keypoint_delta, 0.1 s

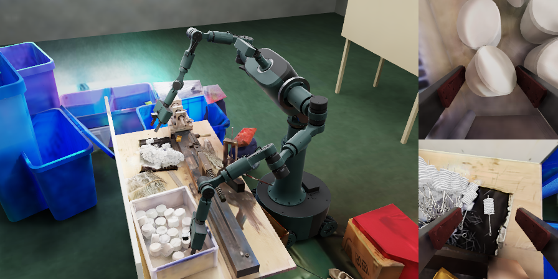R -320 1150 1810, -50 83 -24, -43 0 90, 66. L -73 1233 987, -24 93 -26, -10 24 97, 59. Camera 1268, 0 56 83, 100 0 0

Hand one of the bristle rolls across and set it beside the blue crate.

R500500500498500504502500496 L500502500501498492499502507
